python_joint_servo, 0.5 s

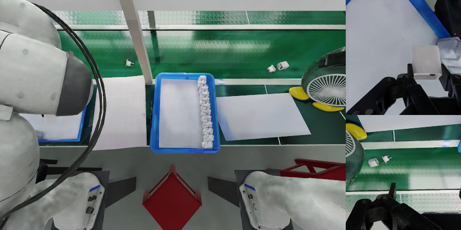R joints -5 -63 -7 -161 -3 127 -9, 347 -446 398, 48 0 -88, 2 100 2, 87. L joints -52 45 65 -133 -18 121 -11, 337 588 69, -57 28 -77, -47 66 58, 40. Camera 84 1 725, 34 -1 -94, -1 -100 0
right.servo_j([-0.093, -1.102, -0.120, -2.815, -0.046, 2.215, -0.149])
right.gripper.move(0.087)
left.servo_j([-0.899, 0.790, 1.139, -2.328, -0.308, 2.120, -0.195])
left.gripper.move(0.040)

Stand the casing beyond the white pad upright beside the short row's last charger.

left.servo_j([-1.148, 0.830, 1.276, -2.547, -0.415, 2.336, -0.584])
left.gripper.move(0.000)
